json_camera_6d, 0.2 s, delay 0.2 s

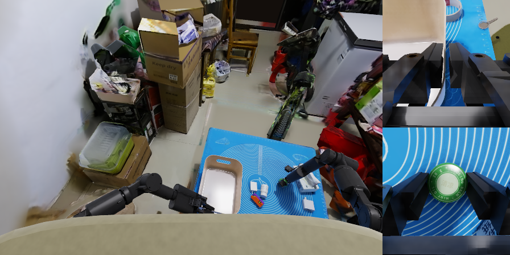R 499 294 983, -7 54 84, 86 -39 32, 42. L 84 369 808, 76 49 42, -22 81 -54, 7. Base. Camera 969, 0 -64 -77
{"right": {"position": [0.499, 0.294, 0.983], "rotation": [-0.503, -0.744, 0.439, 0.862, -0.391, 0.323], "gripper": 0.042}, "left": {"position": [0.084, 0.369, 0.808], "rotation": [0.606, -0.319, -0.729, -0.222, 0.812, -0.539], "gripper": 0.007}, "base": [0.000, 0.000, 0.000]}

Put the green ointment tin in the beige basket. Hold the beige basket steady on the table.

{"right": {"position": [0.498, 0.280, 0.965], "rotation": [-0.510, -0.741, 0.437, 0.857, -0.396, 0.329], "gripper": 0.034}, "left": {"position": [0.084, 0.368, 0.807], "rotation": [0.604, -0.314, -0.733, -0.226, 0.814, -0.535], "gripper": 0.000}, "base": [0.000, 0.000, 0.000]}
